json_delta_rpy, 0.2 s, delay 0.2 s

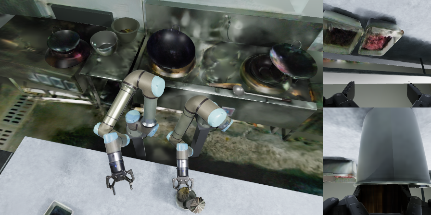R -593 27 155, -92 12 -38, -14 -99 1, 65. L -581 373 399, -88 -13 -46, 11 -99 7, 87. Camera -848 204 1561, 56 -8 -83, -14 -99 0

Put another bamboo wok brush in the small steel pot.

{"right": {"position": {"x": 0.0, "y": 0.1, "z": 2.6}, "rotation": {"roll": 0.4, "pitch": 0.5, "yaw": 0.0}, "grip": 1.00}, "left": {"grip": 1.00}}
